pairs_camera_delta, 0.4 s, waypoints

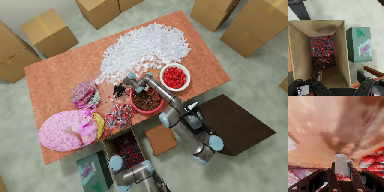R -298 -5 1365, -62 58 52, 54 81 -25, 34. L -217 488 1035, -19 35 92, -92 25 -29, 88. Camera 1349, 0 -29 -96

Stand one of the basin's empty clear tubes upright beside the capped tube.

R: position x=+1 y=-1 z=-2 rotation rx=-0.3 ry=+0.2 rz=-0.3 grip=+12 | L: position x=+0 y=+0 z=-1 rotation rx=-0.2 ry=+0.1 rz=+0.1 grip=+1
